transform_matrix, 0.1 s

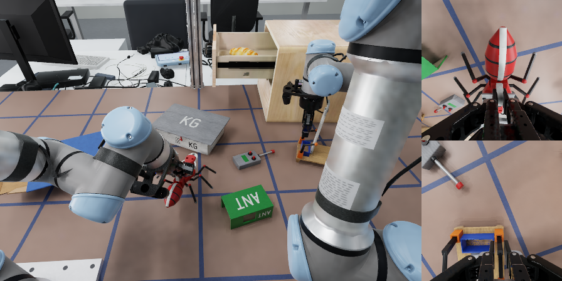R 516 -394 75, -4 -8 -100, 92 -39 -1, 18. L 305 56 117, 43 -19 -88, 32 95 -5, 11. Camera -168 -14 644, 76 -4 -65, -5 -100 -1
right matrix: 0.383 0.923 -0.041 0.516 0.919 -0.385 -0.081 -0.394 -0.090 -0.007 -0.996 0.075; gripper: 0.018
left matrix: -0.847 0.317 0.426 0.305 0.258 0.947 -0.191 0.056 -0.464 -0.051 -0.884 0.117; gripper: 0.011

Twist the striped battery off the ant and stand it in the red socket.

right matrix: 0.368 0.929 -0.032 0.524 0.926 -0.370 -0.080 -0.372 -0.086 0.000 -0.996 0.143
left matrix: -0.968 0.011 0.251 0.317 -0.029 0.987 -0.158 0.049 -0.250 -0.160 -0.955 0.156; gripper: 0.000
